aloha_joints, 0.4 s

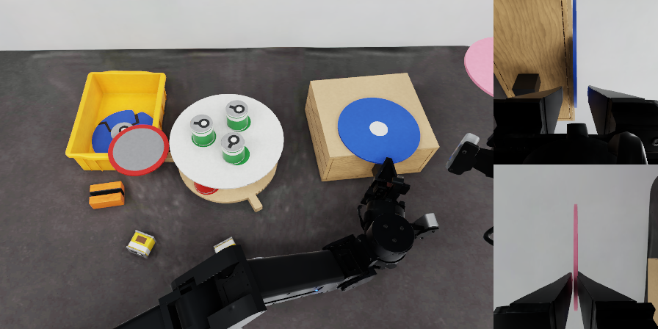R joints -12 56 35 23 4 -89, 364 -393 308, 97 -26 -1, -1 0 -100, 4. L joints -68 159 120 40 -53 92, 376 -267 103, 96 -26 0, 0 -1 100, 26. Camera 6 -3 734, 51 0 -86, -1 -100 -1
[-1.185, 2.778, 2.101, 0.705, -0.930, 1.600, 0.30, -0.201, 0.974, 0.604, 0.397, 0.076, -1.559, 0.04]

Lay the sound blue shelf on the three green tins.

[-1.170, 2.813, 2.172, 0.666, -0.916, 1.599, 0.29, -0.201, 0.974, 0.604, 0.397, 0.076, -1.559, 0.00]
